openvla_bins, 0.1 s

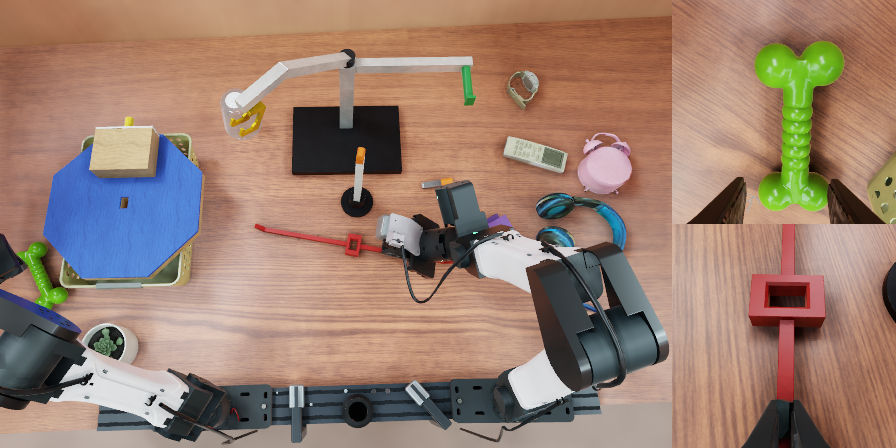R 99 49 908, -69 11 72, 18 -93 32, 7. L -559 81 826, -7 18 98, 84 -52 15, 39. Camera 895, -1 -32 -95

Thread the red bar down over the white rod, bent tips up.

128 126 123 128 128 128 0 128 128 128 128 128 128 109
